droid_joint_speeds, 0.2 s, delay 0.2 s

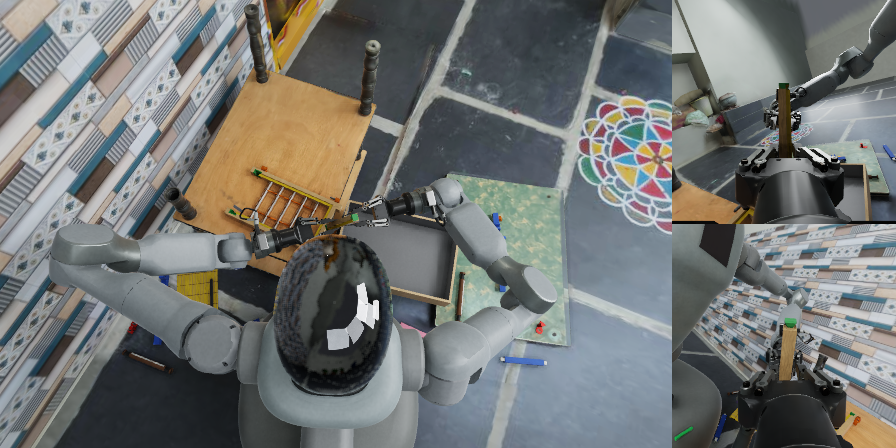R joints -11 44 -34 80 59 35 -80, 373 -11 504, -38 92 4, 86 34 39, 25. L joints 148 22 -71 -121 -38 -32 -10, 368 13 481, 40 -91 -9, -89 -36 -30, 20. Camera -41 0 1533, 36 2 -93, 9 -100 2

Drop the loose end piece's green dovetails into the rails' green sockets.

[0.23, 0.14, -0.08, 0.09, -0.66, -0.25, 0.40, 1.00, -0.42, -0.22, 0.06, -0.23, -0.55, 0.76, 0.47, 1.00]
